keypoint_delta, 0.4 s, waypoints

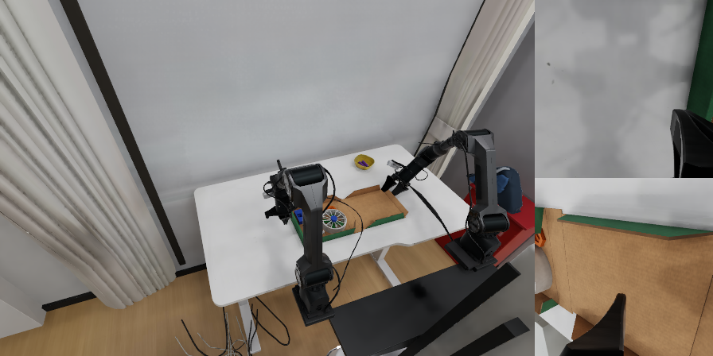R 558 917 875, -58 79 -20, 75 61 27, 85. L 63 864 665, 10 100 1, 95 -10 30, 0. Camera 961, 0 69 73, 100 1 0

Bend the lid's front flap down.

R477430494503503505497498501 L500499500500501499500501500
